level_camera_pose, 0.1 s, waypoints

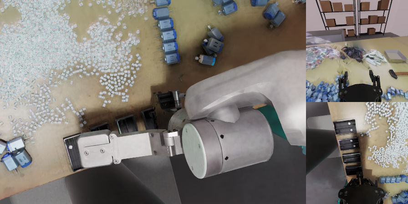R 212 648 -80, 1 100 -1, -17 1 99, 3. L -196 440 175, -15 26 95, 99 1 15, 70. Camera 694, 30 95 -8, 95 -30 0
R553662230501600499483501599003 L451610294485526595599501515070

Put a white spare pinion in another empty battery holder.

R548663228500600500484500599000
